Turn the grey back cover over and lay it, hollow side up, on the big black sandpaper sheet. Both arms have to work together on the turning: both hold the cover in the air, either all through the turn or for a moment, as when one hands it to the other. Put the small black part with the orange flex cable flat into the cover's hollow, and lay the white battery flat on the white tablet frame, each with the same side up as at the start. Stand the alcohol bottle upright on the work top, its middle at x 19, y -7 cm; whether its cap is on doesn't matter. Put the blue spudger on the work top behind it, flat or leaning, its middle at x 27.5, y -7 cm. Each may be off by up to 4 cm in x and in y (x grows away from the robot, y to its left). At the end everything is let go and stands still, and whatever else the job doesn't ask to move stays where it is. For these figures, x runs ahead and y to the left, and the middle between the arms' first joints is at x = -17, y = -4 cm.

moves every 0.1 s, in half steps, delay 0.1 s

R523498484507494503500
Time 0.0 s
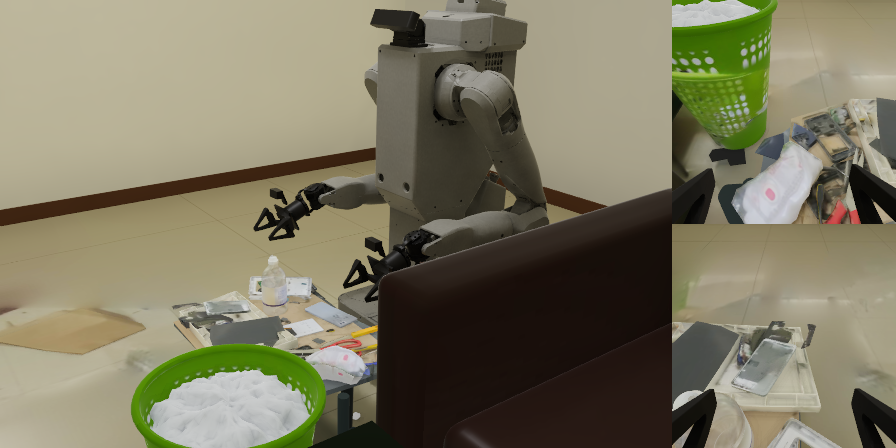C520 R442683737425538446442502581090e576670823 L509685637423537448444500583089e638670731

R546500468514486502500
R563502458518480502500
R561504465522480504500
R556504468521482505500
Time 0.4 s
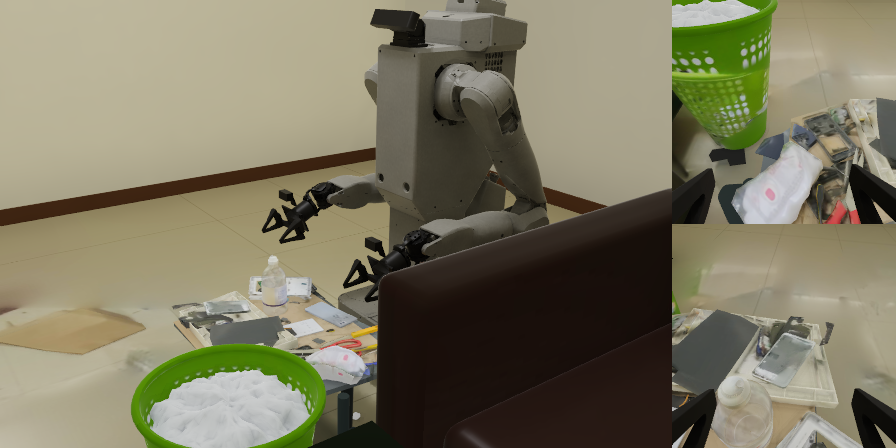C520 R452683730429541443435494576090e576669826 L509685637423537448444500583089e638670731

R558508464519478503500
R559514466522476504500
R543512477519480503500
R540516477518476502500
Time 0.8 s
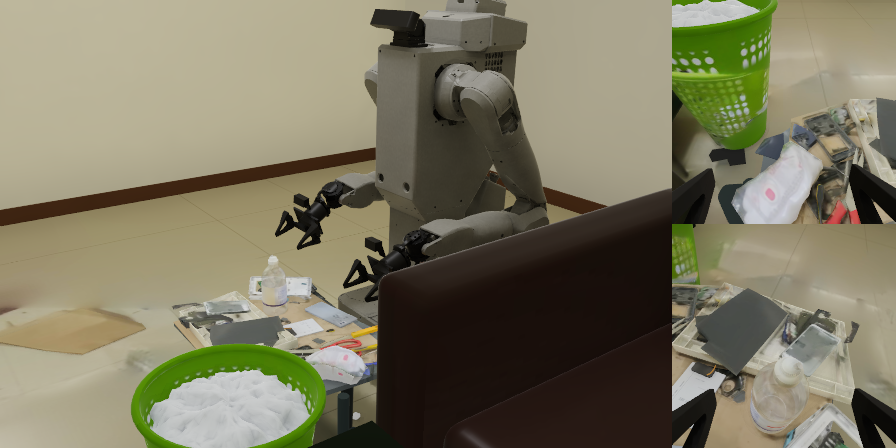C520 R464684722437547439425483564090e573668834 L509685637423537448444500583089e638670731

R547522470521472502500
R549528468524468503500
R544532472524466503500
R534536479524466503500
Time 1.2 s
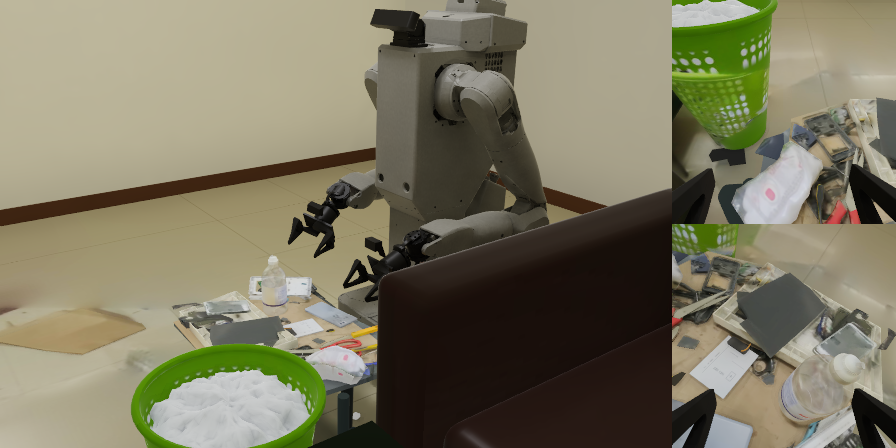C520 R475688716449556434414476545090e563667840 L509685637423537448444500583089e638670731

R529538482524466503500
R525540483523466501500e420504515
R521542485523466501500e420504507
R516546489522468500500
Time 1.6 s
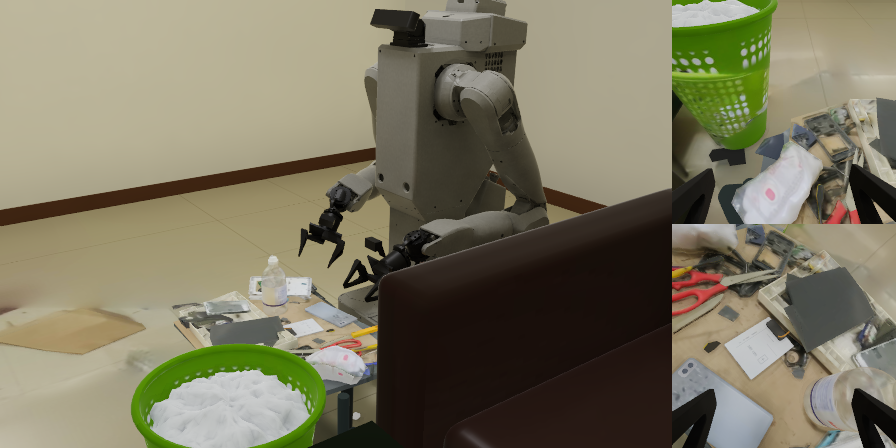C520 R483696711466566433406471519090e548668845 L509685637423537448444500583089e638670731

R518546487522466497500
R505548494522468500500
R499544496521468502500
R502546499523468501500
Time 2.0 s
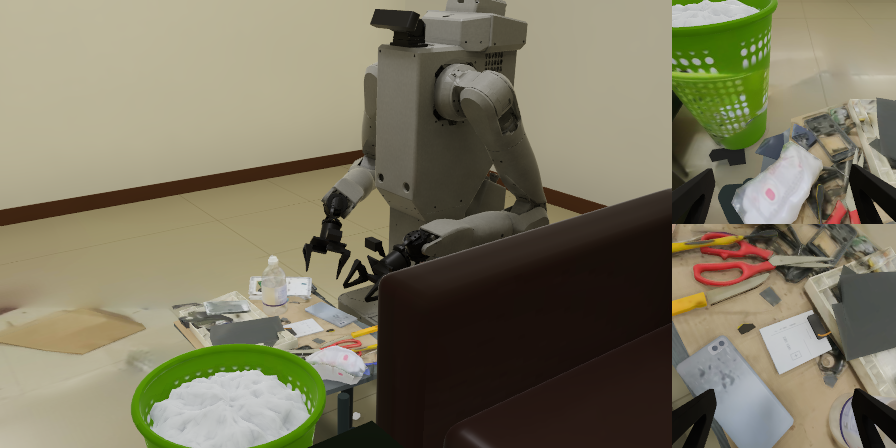C520 R489705707485575436404473492090e531668845 L509685637423537448444500583089e638670731

R501544502524468500500e426498481
R492542503524470500500e434498475
R494540502523472501500
R502540503524470500500
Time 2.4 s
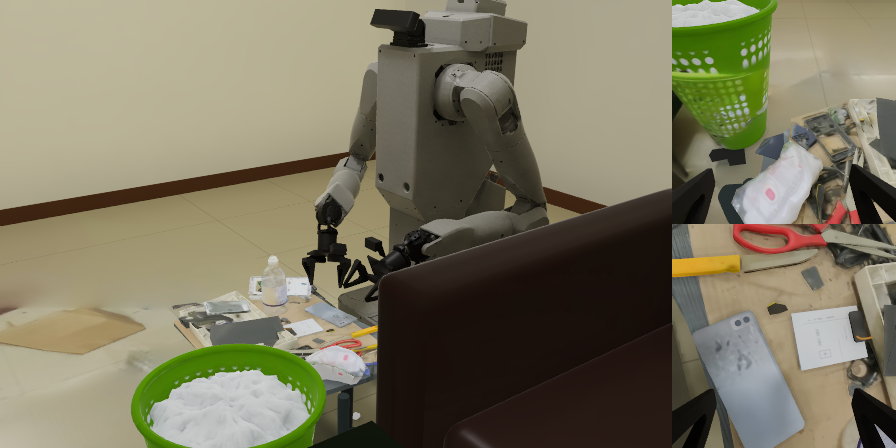C520 R493714707500585447408479466090e517667842 L509685637423537448444500583089e638670731

R491538511526470502500
R480536514527474503500
R478530510524476503500e453496467
R483520507517484503500e480502475
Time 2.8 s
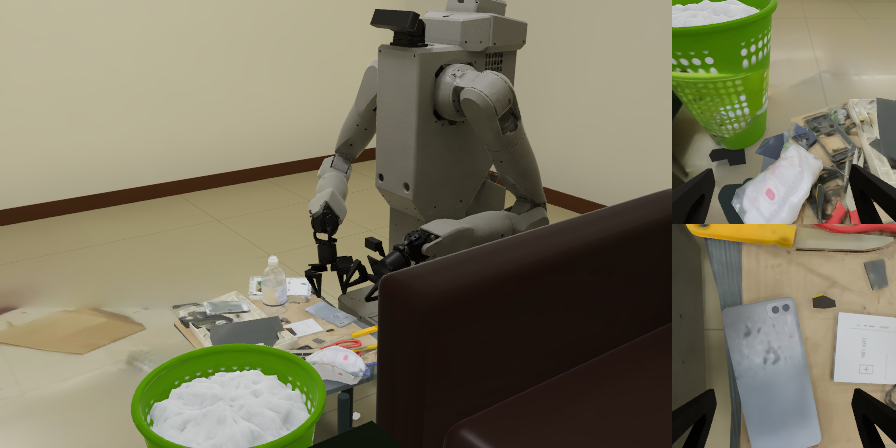C520 R496722709511593465418488444090e503666836 L509685637423537448444500583089e638670731

R489518505511490502500
R501518509513488498500
R501518509514486500500
R486514505511490502500
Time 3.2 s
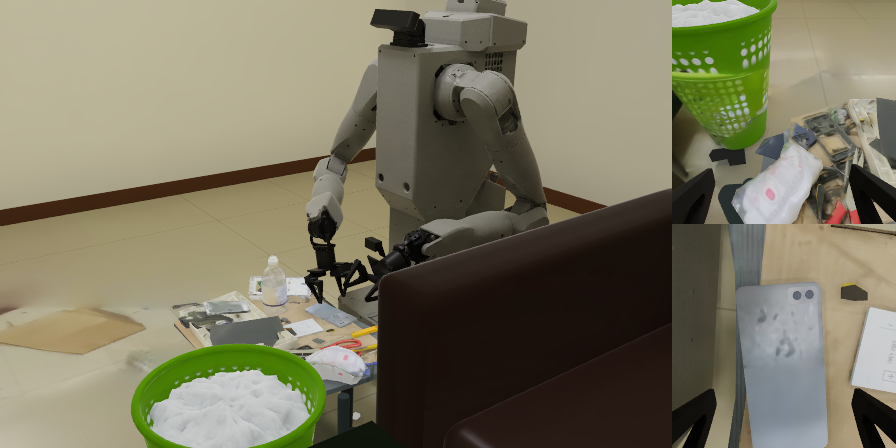C520 R497726711515596475424495435090e500666832 L509685637423537448444500583089e638670731

R484506501507494503500e500506486
R489510505508492501500e505508487
R499514506510492500500
R506516508509492499500
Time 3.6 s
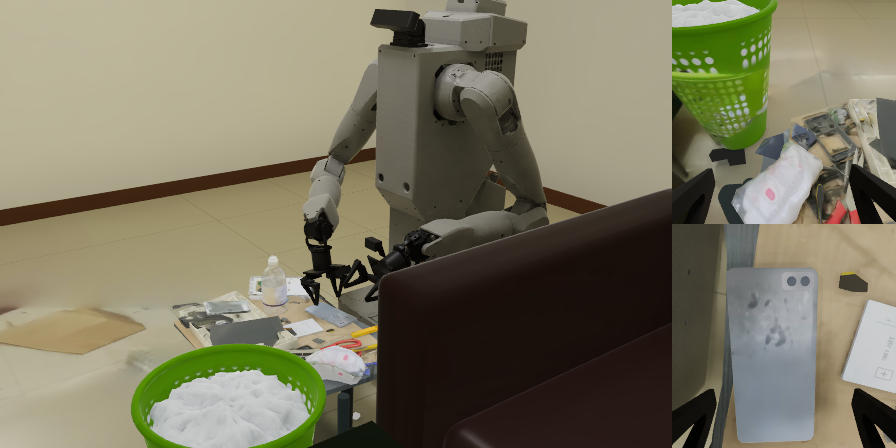C520 R494727711514597481428497430090e498666829 L509685637423537448444500583089e638670731

R498508504
R491500501
R490500502
R490500502
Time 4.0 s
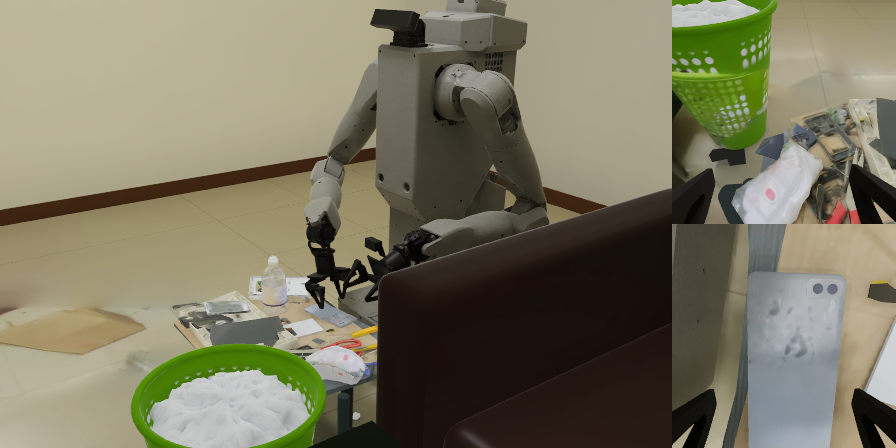C520 R496729712516597484431500428090e497666828 L509685637423537448444500583089e638670731

R492500503
R492502503
R492502503
R492500503
R492502503
R492500503
R492500503
R492502503
R492502503
R485518506504502502500
R474534508504504502500
R474538508
R480534507501504502500
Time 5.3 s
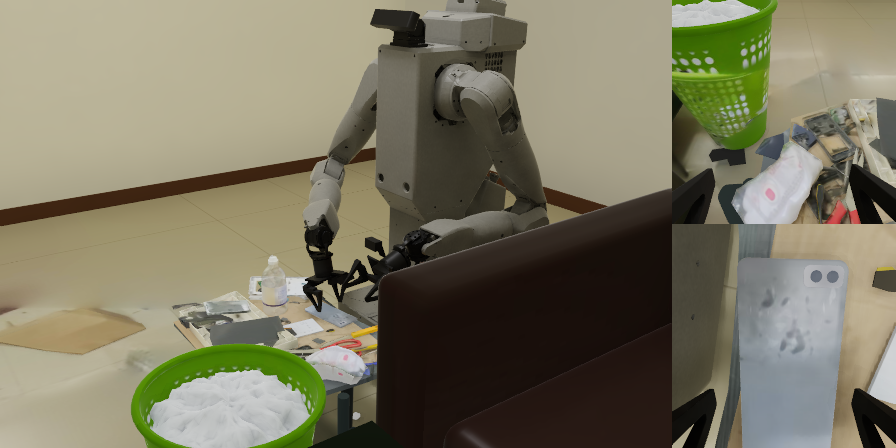C520 R494733713515598486430500429090e498667827 L509685637423537448444500583089e638670731

R491528504e521510495
R498524504e524512496
R503518505502500499477
R502512506503500500477
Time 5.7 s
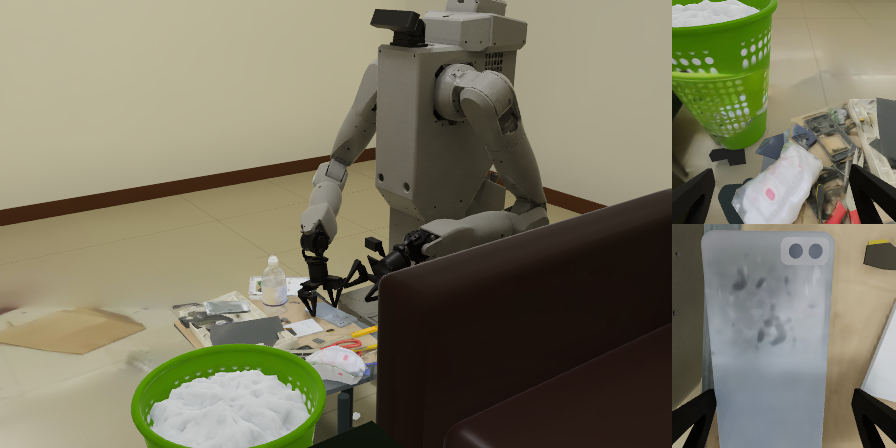C520 R491736712515598485429500430084e500668826 L509685637423537448444500583089e638670731

R497510502501502502488
R491510501
R491510501
R492510503
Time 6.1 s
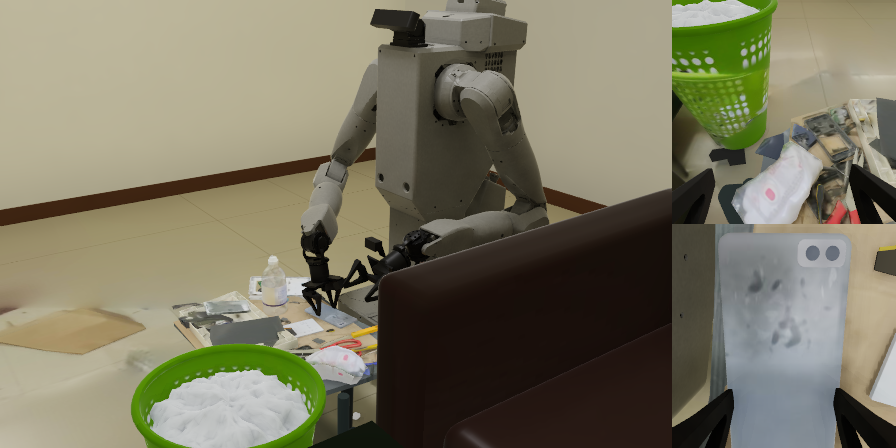C520 R492737713516598485429501429066e501668826 L509685637423537448444500583089e638670731

R492492503
R494474502
R494464502
R496462505
R493478507
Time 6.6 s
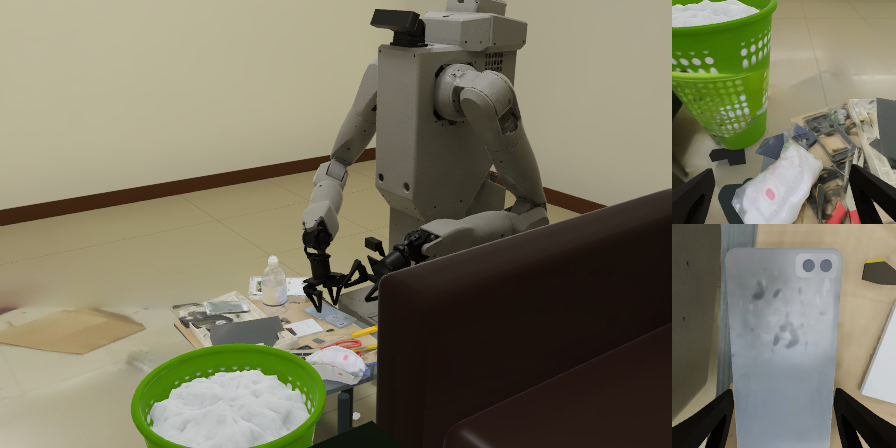C520 R493733712516598484429500430066e500668827 L509685637423537448444500583089e638670731

R490492507e501500502
R495498506e506502501
R498498504
R502500503
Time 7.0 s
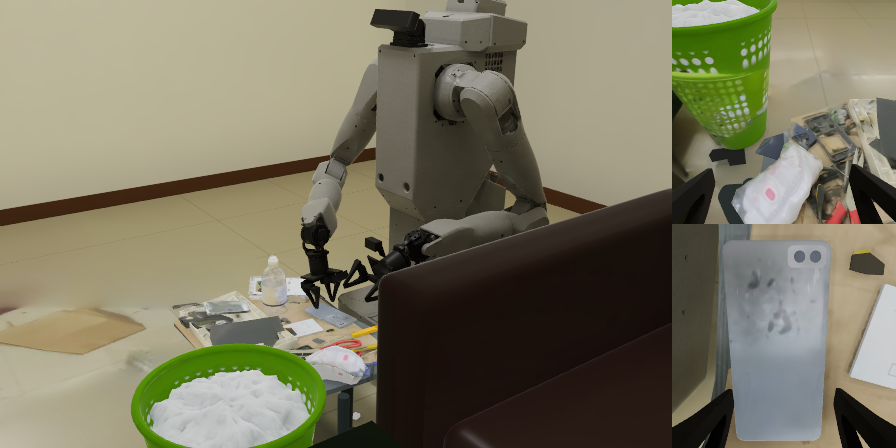C520 R490731712514598485428499430066e500668827 L509685637423537448444500583089e638670731

R502500503
R502500503
R501500504
R501498504
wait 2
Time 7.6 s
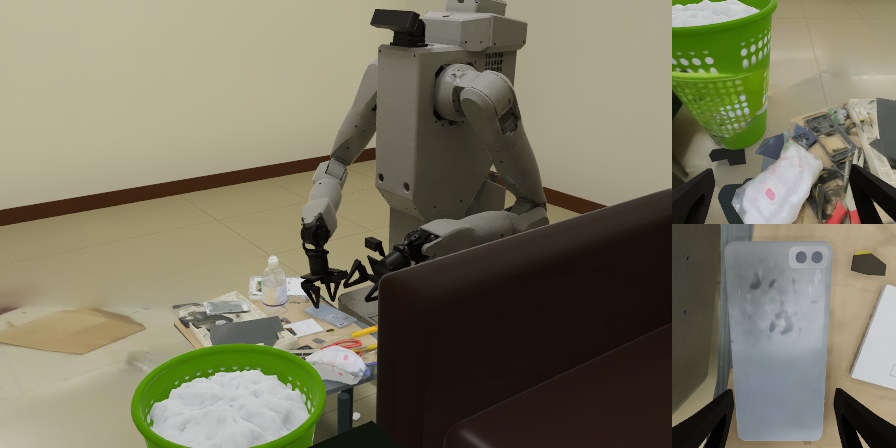C520 R491731712514598485428500430066e500668827 L509685637423537448444500583089e638670731

hold
R504510499500498500524
R509520496500496500524
R508516497500498500514
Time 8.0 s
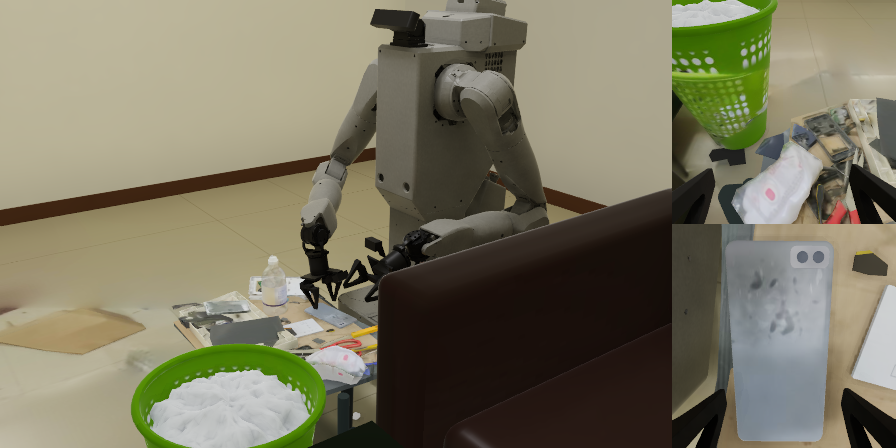C520 R491731712515598485429500430082e500668827 L509685637423537448444500583089e638670731

R509514496
R505516497
R502518496e520510493
R504512499e518510495
